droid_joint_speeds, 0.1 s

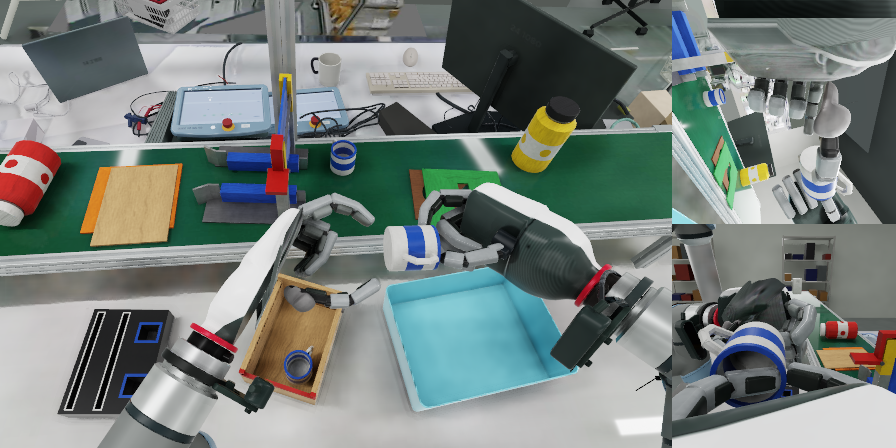R joints 32 -97 125 -12 -295 -208, 441 -127 424, -1 100 0, 100 1 1, 3, tips -25 110 199, -22 129 203, -33 93 138, -54 91 136, -77 93 132. L joints -5 -118 -110 -185 320 -119, 415 -51 418, 3 -100 0, 96 3 26, 66, tips 5 85 205, 6 172 204, 21 107 130, 41 110 127, 63 116 119. Camera 182 11 825, 56 -6 -83, -4 -100 5

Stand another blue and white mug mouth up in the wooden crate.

[0.00, 0.00, 0.00, 0.00, 0.00, 0.00, 1.00, 0.000, 0.000, 0.000, 0.000, 0.000, 0.000, 0.000, 0.000, 0.000, 0.000, 0.000, 0.000, 0.000, 0.000, 0.000, -0.01, 0.04, -0.02, -0.02, 0.00, -0.01, 0.29, 0.000, 0.000, 0.000, 0.000, 0.000, 0.000, 0.000, 0.000, 0.000, 0.000, 0.000, 0.000, 0.000, 0.000, 0.000]
